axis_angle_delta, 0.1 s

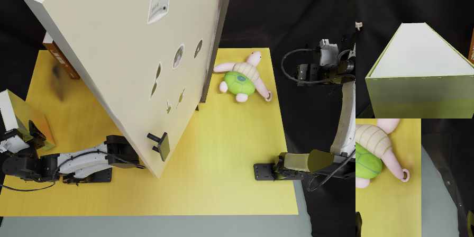R 278 -440 306, 48 2 -88, 1 -100 -2, 98. L 133 581 218, 90 44 -1, 44 -90 2, 73. Camera -154 16 1014, 37 0 -93, -1 -100 -1

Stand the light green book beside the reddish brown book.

right position: 0.0 0.0 0.0; gripper: 9.8
left position: 0.0 0.4 0.4; rotation: 0.39 -0.20 0.90 1.6; gripper: 5.3
